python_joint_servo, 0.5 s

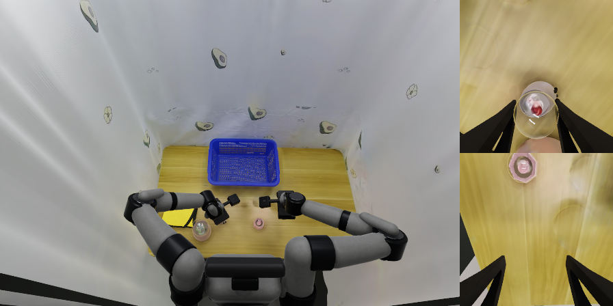R joints -54 73 -74 -142 -6 59 -57, 306 -183 148, 1 0 -100, 100 -2 1, 67. L joints -70 37 -101 -103 73 39 9, 318 85 41, 10 -18 -98, -86 -51 0, 42. Camera -114 26 1293, 52 1 -85, 1 -100 -1
right.servo_j([-0.940, 1.280, -1.286, -2.479, -0.106, 1.031, -0.999])
right.gripper.move(0.067)
left.servo_j([-1.214, 0.652, -1.771, -1.791, 1.267, 0.672, 0.165])
left.gripper.move(0.042)

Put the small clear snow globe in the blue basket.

right.servo_j([-0.879, 1.195, -1.298, -2.453, -0.024, 0.987, -0.870])
right.gripper.move(0.068)
left.servo_j([-1.516, 0.718, -1.699, -1.877, 1.163, 0.796, -0.222])
left.gripper.move(0.000)
